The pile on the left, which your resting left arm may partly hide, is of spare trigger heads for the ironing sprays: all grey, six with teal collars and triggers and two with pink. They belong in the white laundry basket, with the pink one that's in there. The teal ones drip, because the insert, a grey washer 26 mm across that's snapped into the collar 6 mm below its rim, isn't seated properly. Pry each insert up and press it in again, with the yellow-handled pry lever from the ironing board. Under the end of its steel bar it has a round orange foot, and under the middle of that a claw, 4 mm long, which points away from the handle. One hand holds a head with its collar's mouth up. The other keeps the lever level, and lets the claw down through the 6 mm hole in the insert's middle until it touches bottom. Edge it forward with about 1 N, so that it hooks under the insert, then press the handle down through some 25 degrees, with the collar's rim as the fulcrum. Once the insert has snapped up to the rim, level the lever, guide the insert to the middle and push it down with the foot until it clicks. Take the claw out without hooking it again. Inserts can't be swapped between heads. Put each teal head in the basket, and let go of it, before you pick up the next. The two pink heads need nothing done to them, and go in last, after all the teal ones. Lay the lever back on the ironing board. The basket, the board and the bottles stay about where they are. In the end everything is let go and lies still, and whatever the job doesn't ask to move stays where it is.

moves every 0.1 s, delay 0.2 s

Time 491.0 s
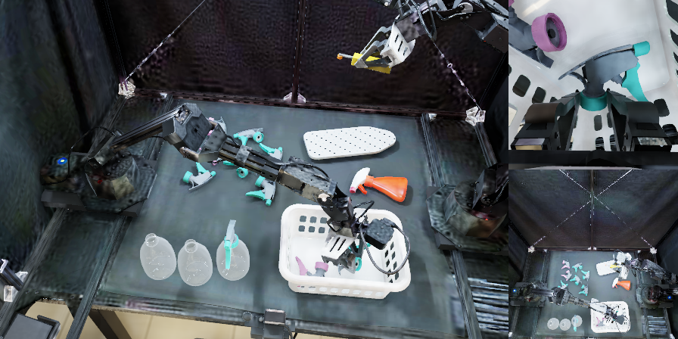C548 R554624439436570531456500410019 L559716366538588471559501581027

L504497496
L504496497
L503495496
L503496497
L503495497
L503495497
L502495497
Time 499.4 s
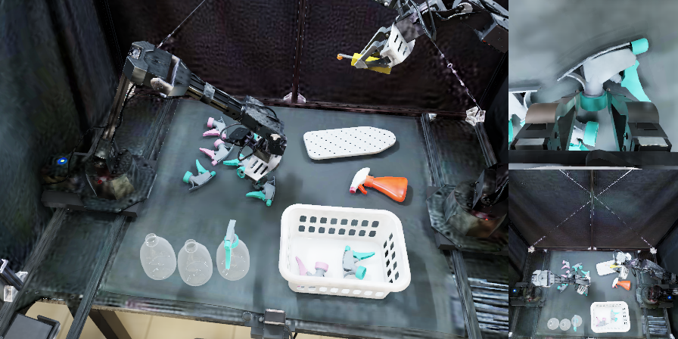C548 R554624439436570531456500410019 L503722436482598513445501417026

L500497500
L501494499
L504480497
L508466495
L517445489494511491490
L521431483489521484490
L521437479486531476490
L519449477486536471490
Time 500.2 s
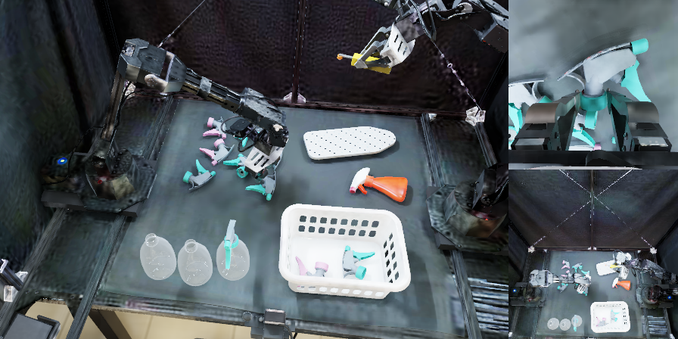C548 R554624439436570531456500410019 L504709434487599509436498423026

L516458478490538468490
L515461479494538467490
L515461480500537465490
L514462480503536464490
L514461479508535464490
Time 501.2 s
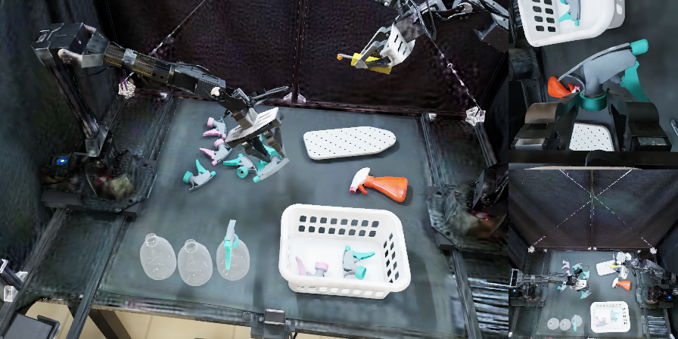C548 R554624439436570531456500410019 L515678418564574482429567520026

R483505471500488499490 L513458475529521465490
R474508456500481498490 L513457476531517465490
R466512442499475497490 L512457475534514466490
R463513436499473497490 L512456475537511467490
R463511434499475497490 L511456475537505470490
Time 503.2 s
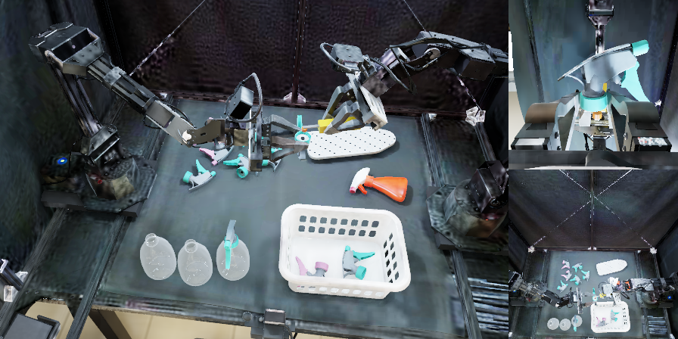C548 R532635399433574496505499400019 L526640396600501497503499600026

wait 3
R500501497
R500503494
R499505495
R500506497
R499506500
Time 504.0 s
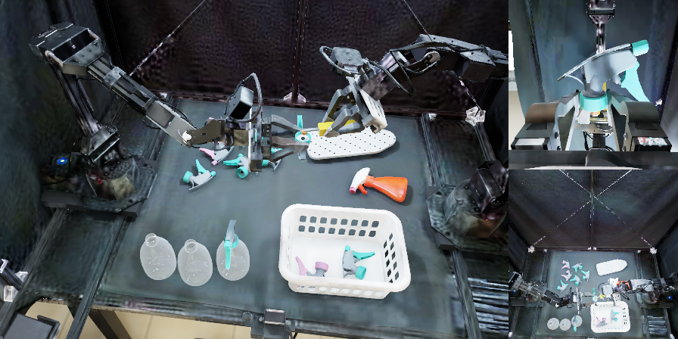C548 R532636397433574496505499400019 L526640396600500497503499600026

R500505501
R500503501
R500503501
R501502501
hold
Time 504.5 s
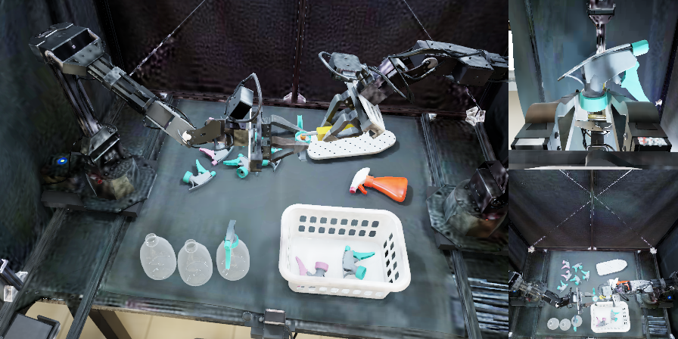C548 R532638397433574496505499400019 L526640396600500497503499600026

R500501501
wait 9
R499501500
R499501500500500501490
R498502500
R499502500500500503490
R499502500499501504490
R499503500499501507490
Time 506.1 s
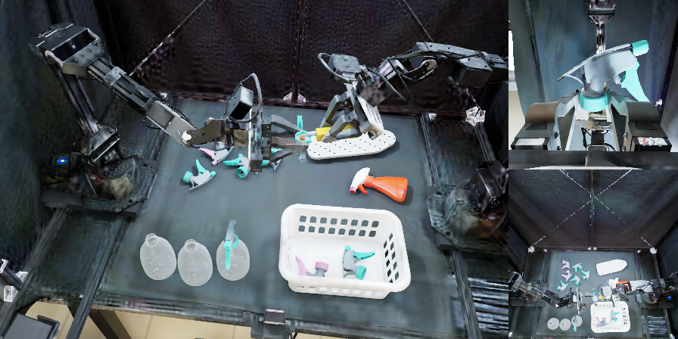C548 R531639397431573496505499400019 L526640396600500497503499600026

R500504500499500510490
R500504499499500513490
R500503499499500514490
R500503500498501514490
R499503500498501514490
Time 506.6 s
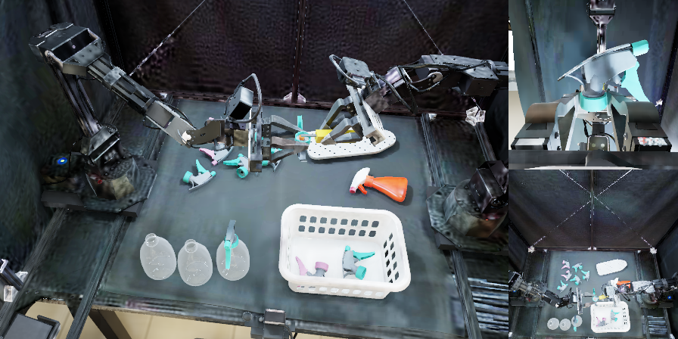C548 R531640397421561496504499400019 L526640396600500497503499600026

R500503500499500513490
R499504500499500513490
R499503500499500512490
R500503501499501511490
R500503500499501509490
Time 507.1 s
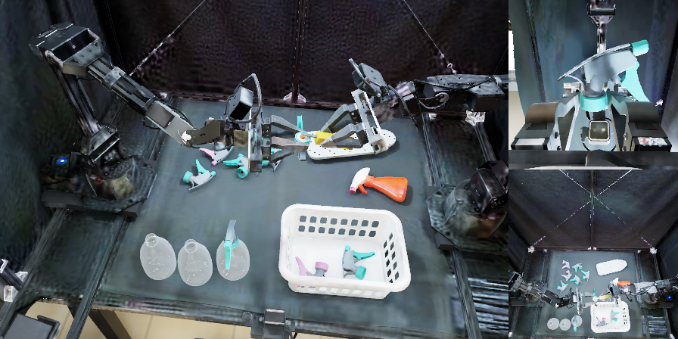C548 R531641397410544495504498400019 L526640396600500497503499600026

R500502500499500508490
R500501499499500504490
hold
hold
hold
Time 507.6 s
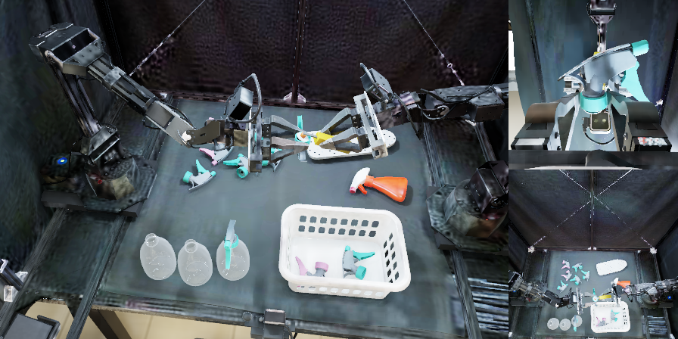C548 R531641397406535495504497400019 L526640396600500497503499600026

hold
hold
hold
hold
R502498500501499493490
R503495501502499486490
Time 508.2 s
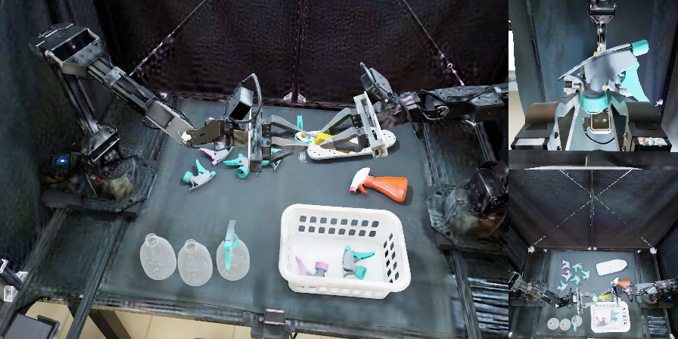C548 R531642397406535495504497400019 L526640396600500497503499600026

R503493501502499480490
R501490501502500478490
R500490501502500479490
R500490501502500480490
R500493501502500485490
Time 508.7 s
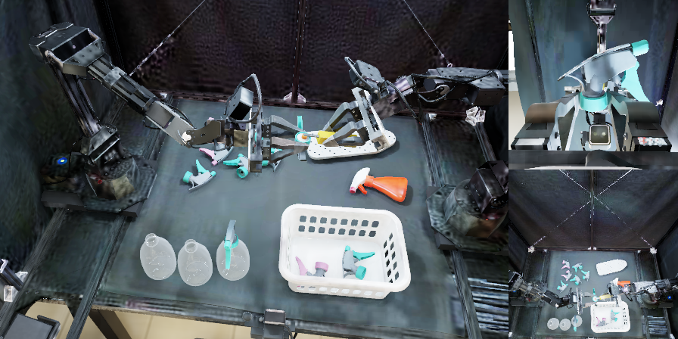C548 R532640397420559495504498400019 L526640396600501497503499600026

R500496500501500490490
R500499499501499495490
R499500499
R500501499
R500500499
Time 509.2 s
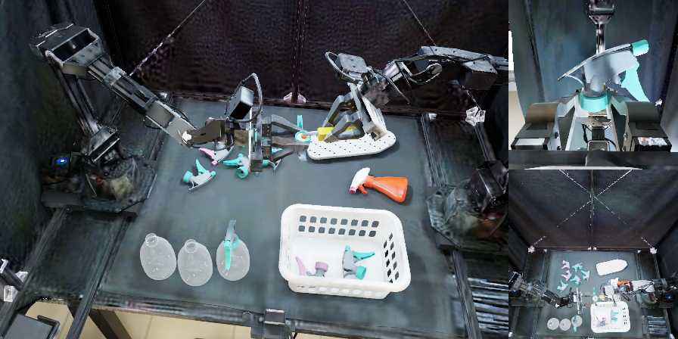C548 R532639397429570496504498400019 L526640396600501497503499600026

R500500499
hold
hold
hold
hold
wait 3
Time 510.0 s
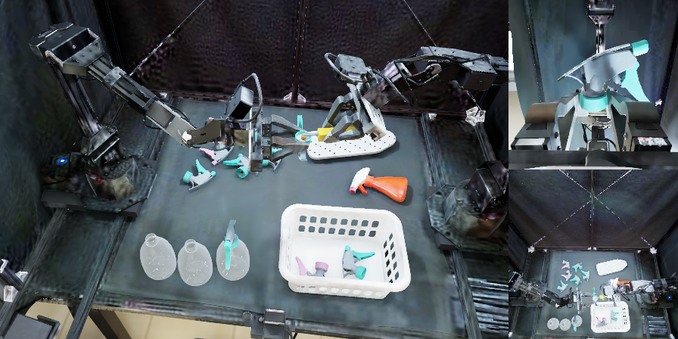C548 R532639397429570496504499400019 L526640396600501497503499600026

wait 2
R500498500
R499498501
R499497501500500501490
R499496500
R499494500
R499493501499501502490
R498492500
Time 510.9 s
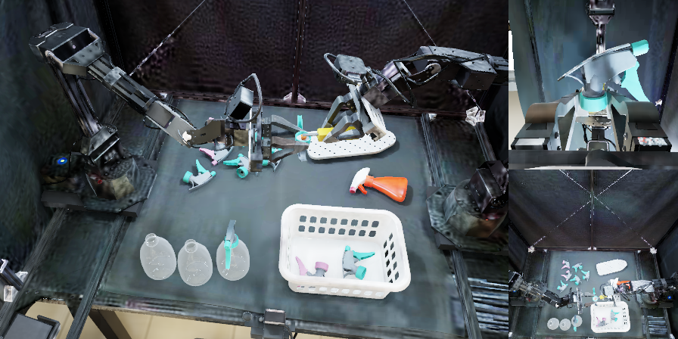C548 R532639397429571496505499400019 L526640396600500497503499600026

R498492501500501503490
R498492501500501503490
R498493501
R498493500499500503490
R498493501499501503490
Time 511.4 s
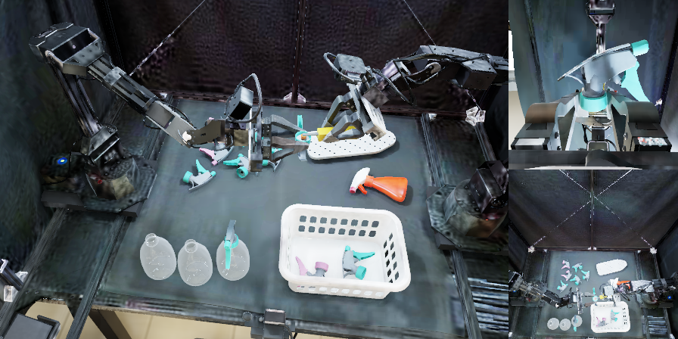C548 R532639397430571496505499400019 L526640396600500497503499600026

R499493501
R499494501
R500495501
R500496500
R500497500
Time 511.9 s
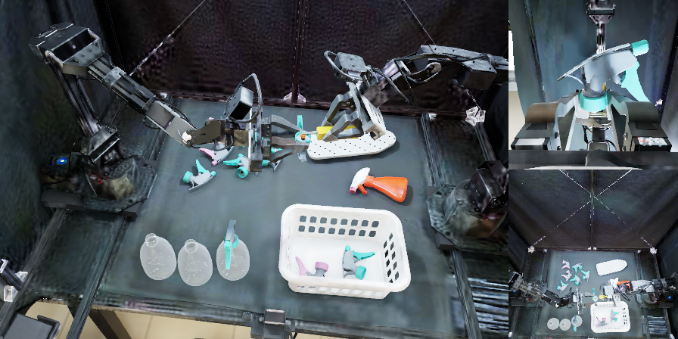C548 R532638397428570496504499400019 L526640396600500497503499600026

hold
hold
hold
R500493500
R500486500
R506476510500503499490 L503506497500502502490
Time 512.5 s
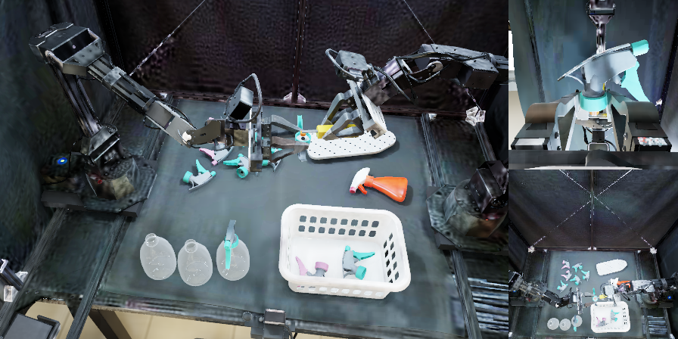C548 R532637397428569496504499400019 L526640396600500497503499600026

R511469520500505499490 L505512494499505504490
R521477542500513498490 L512527486499511509490
R530486560500519499490 L519543482499515514490
R535494570500523498490 L525557478499517521490
R537498571500524498490 L527563475501517525490
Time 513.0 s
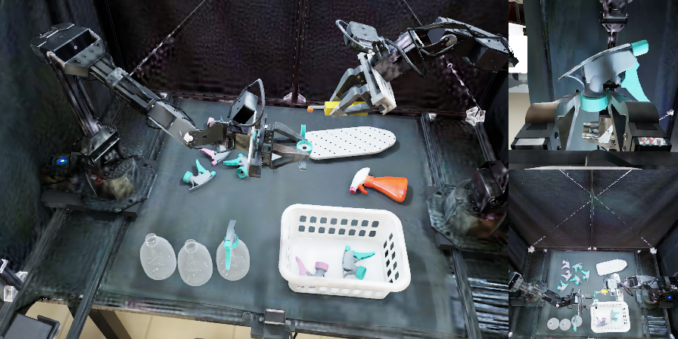C548 R536626406427569503495499400019 L528645391599507487513502599026

R534503565500523496490 L528566473504514527490
R531505559499521496490 L528567473506512528490
R523507542499516496490 L527565474507508526490
R513506523499509498490 L519545486505503517490
R507506513499505498490 L520545488508500516490
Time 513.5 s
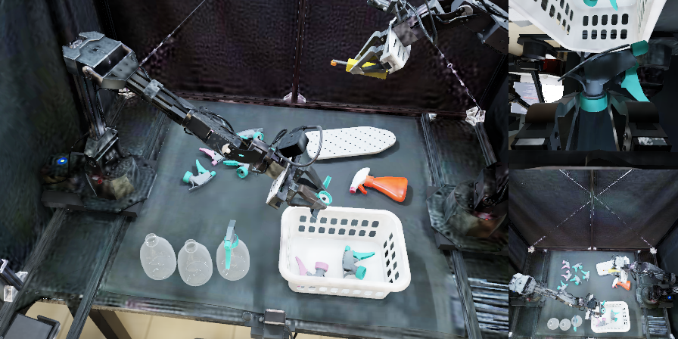C548 R552623436434569529459499409019 L540674376581546465535510593026

R504506508499503498490 L525553485512498514490
R503507506499502498490 L529566481515498514490
R501507503 L526563482513498509490
R501507501 L524557487510498505490
R500507502 L519540493506499501490
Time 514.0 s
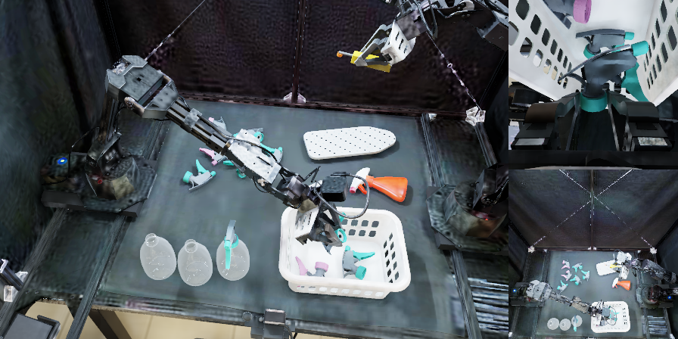C548 R553622439435569531456499410019 L550699370569568476529505596026

R500507502 L514527496503499500490
R500506502 L509512497
R499506501 L505506498
R499505501 L503501499
R500504500 L502498498
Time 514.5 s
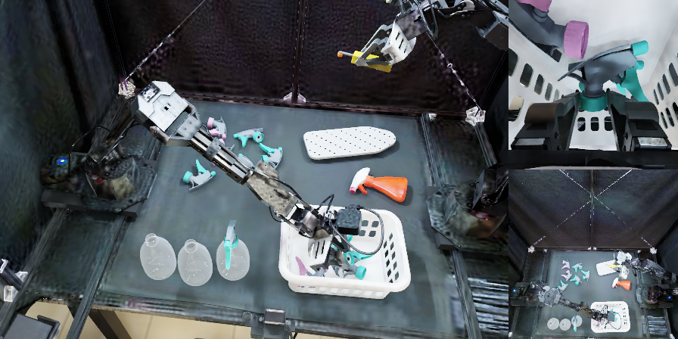C548 R554623439436570531456499410019 L555712368568571481527499596026

L502497498
L502498499
L502497498
hold
hold
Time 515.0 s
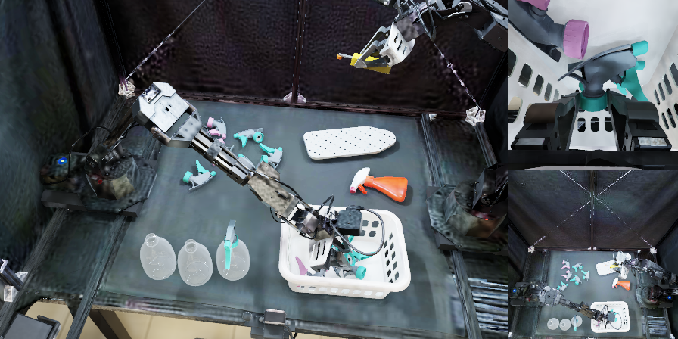C548 R554624439436570531456499410019 L555712368569570481527500596026

hold
hold
L500500500500500500518
L500499499500500500518
L500500500500500500516
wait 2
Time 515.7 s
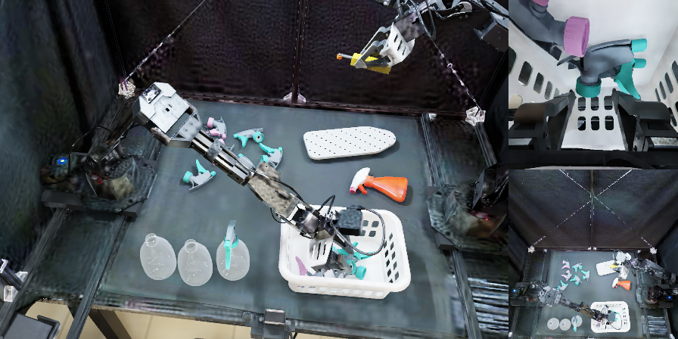C548 R554624439436571531456499410019 L556712368569570481527500596043

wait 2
L496493502500499501500
L493485503499498501500
L484462504496495501500
L477440505493492501500
L470430514487484505500
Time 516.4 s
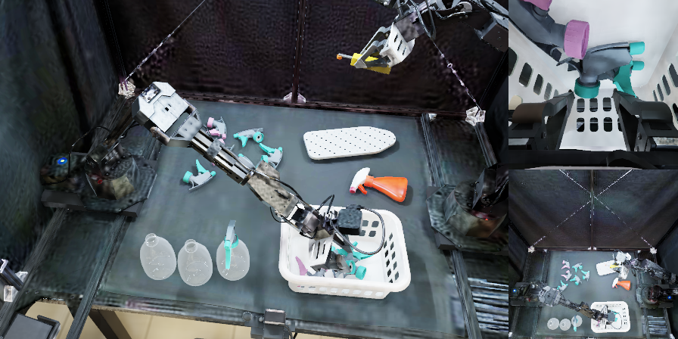C548 R554624439436571531456499410019 L554710368568571482525501597043

L465434525482476509500
L467457538479467513500
L471477548478461516500
L476496557479457517500
L478502559480456517500
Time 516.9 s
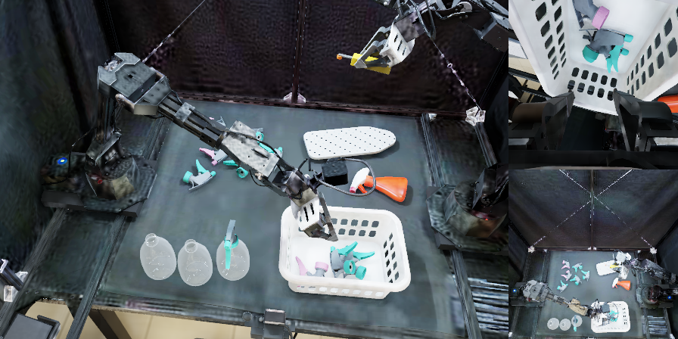C548 R554624439436571531456499410019 L541687377563576487484530594043

L479505558482455516500
L479506556483455515500
L479507555484454514500
L478507555484453513500
L477508555486452513500
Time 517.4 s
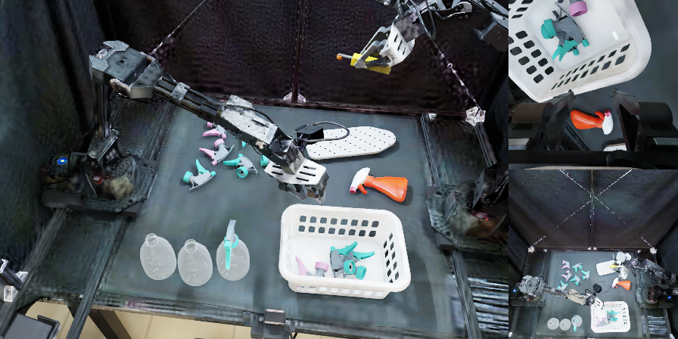C548 R554624439436571531456499410019 L532690399547588501422542547043

L477507554487452513500
L477507553488451512500
L477507552489451512500
L477506552490450512500
L478507552491450512500
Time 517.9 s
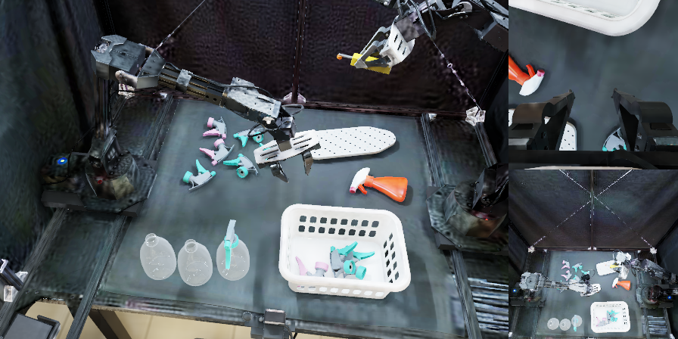C548 R554624439436571531456499410019 L524693420527596508409528470043

L479509550492450511500
L479512550493450512500
L478519548494450514500
L477524547495450516500
L477533543496455518500
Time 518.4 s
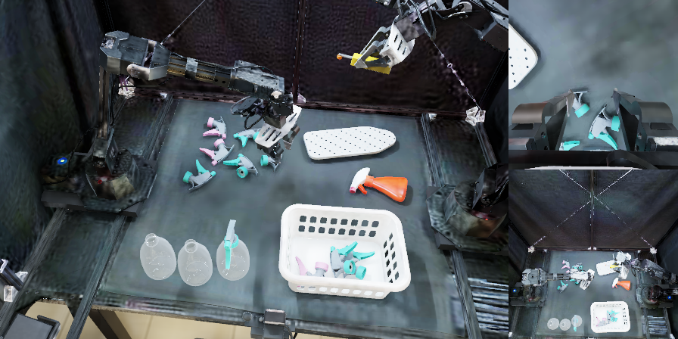C548 R554624439436571531456499410019 L517696441505600508455509411043

L477538539496460519500
L481533528497471515500
L485525519498481512500
L491513510499490507500
L493507504499496504500
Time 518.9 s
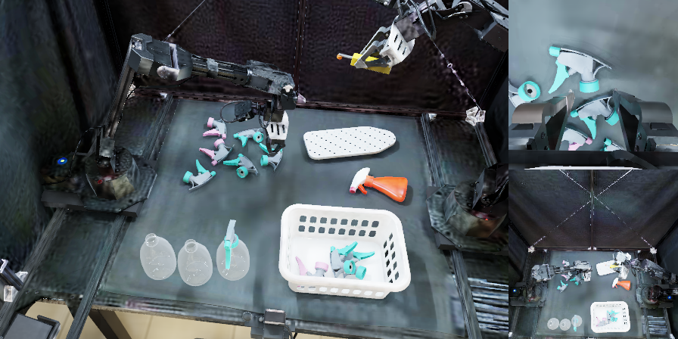C548 R554624439436571531456499410019 L510708455483598500505501400043

L494504502499498503500
L495502502
L495503502
L495503503
L496501502
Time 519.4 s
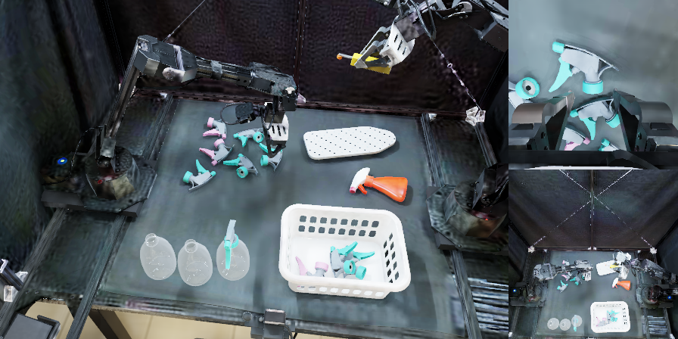C548 R554624439436571531456499410019 L510710456479598499510501401043

L497501502
L498501501
hold
hold
hold
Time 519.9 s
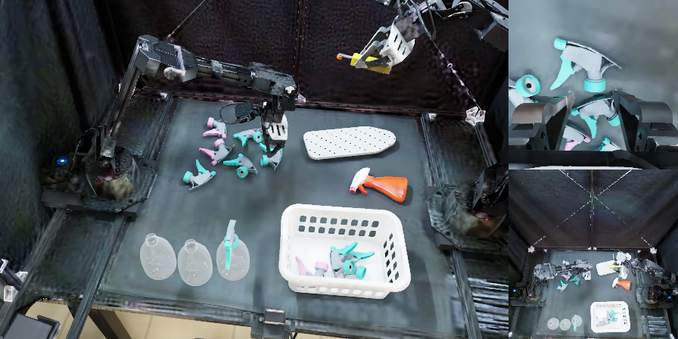C548 R554624439436571531456499410019 L509711457478597498511501401043

L499505499
L498509498
L496519498
L493527497
L493527497
L493523498
L495516498
L496511498
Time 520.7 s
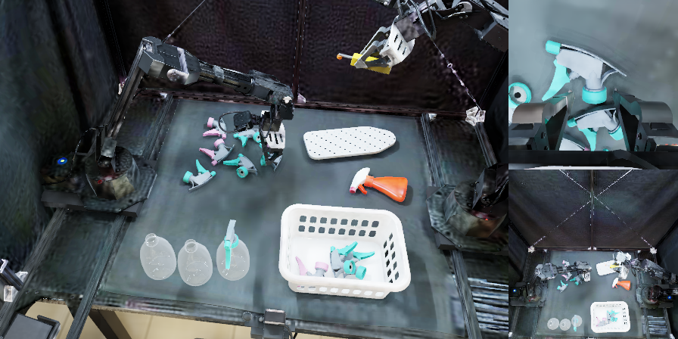C548 R554624439436571531456499410019 L507720456478598498512501401043

L497506499
L498503499
L497502499
L498502499
hold
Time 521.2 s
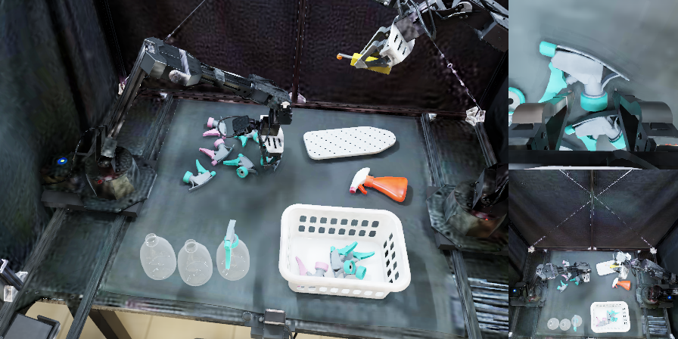C548 R554624439436571531456499410019 L507722456478598498512501401043

hold
hold
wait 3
L500500499500500500460
L500500499500501500460
L500500500500500500470
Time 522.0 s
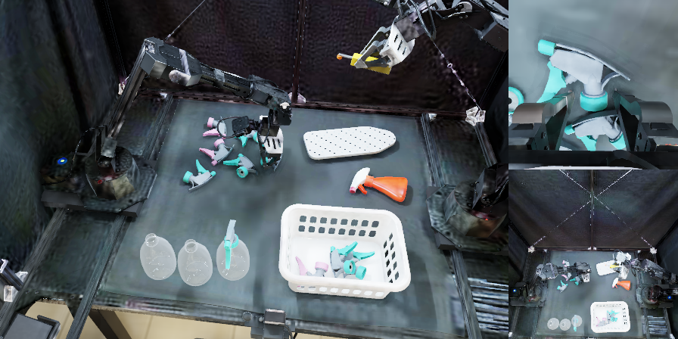C548 R554624439436571531456499410019 L506722456478597498512501401037

L500500500500500500474
L500500500500500499474
L500500500500500500474
L501497500
L501494500
L505481500
L509468501
L515449496497510492490
